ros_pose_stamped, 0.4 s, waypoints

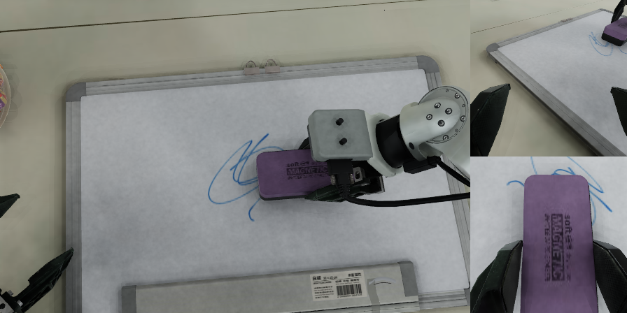R 288 -66 33, -2 69 -73, 100 3 0, 50. L 233 225 65, 67 -70 -23, -71 -70 7, 82. Camera 96 29 672, 32 -2 -95, -6 -100 0
right_pose: {position: {x: 0.2876, y: -0.0663, z: 0.0334}, orientation: {x: -0.648, y: -0.666, z: -0.257, w: 0.265}}
right_gripper: {position: 0.0495}
left_pose: {position: {x: 0.2325, y: 0.2246, z: 0.0653}, orientation: {x: 0.732, y: -0.282, z: 0.561, w: 0.264}}
left_gripper: {position: 0.0818}

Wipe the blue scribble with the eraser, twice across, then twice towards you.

right_pose: {position: {x: 0.2319, y: -0.0676, z: 0.0317}, orientation: {x: -0.648, y: -0.670, z: -0.250, w: 0.263}}
right_gripper: {position: 0.0054}
left_pose: {position: {x: 0.2327, y: 0.2244, z: 0.0654}, orientation: {x: 0.731, y: -0.283, z: 0.562, w: 0.264}}
